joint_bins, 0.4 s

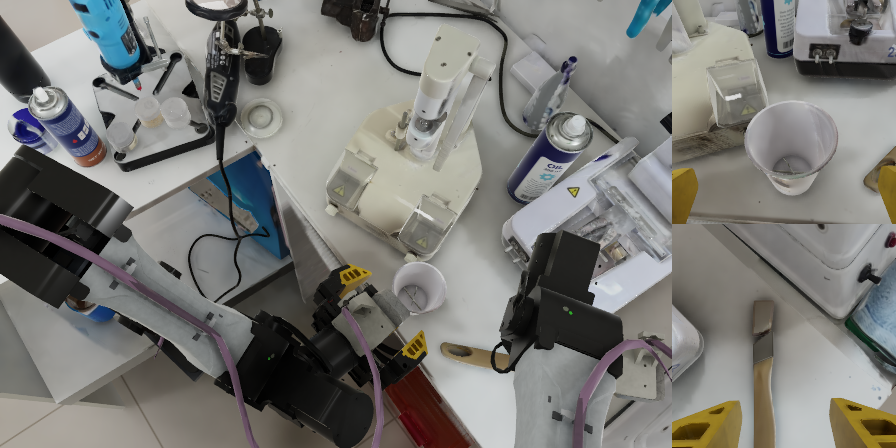R joints 19 82 59 -62 31 77, 265 -229 141, 24 -47 -85, -86 -51 4, 45. L joints -79 84 29 3 -61 -46, 194 -17 110, 91 -14 -38, -16 -99 -1, 94. Camera 40 -62 829, 26 22 -94, 65 -76 0

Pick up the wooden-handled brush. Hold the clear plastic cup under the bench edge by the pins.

done
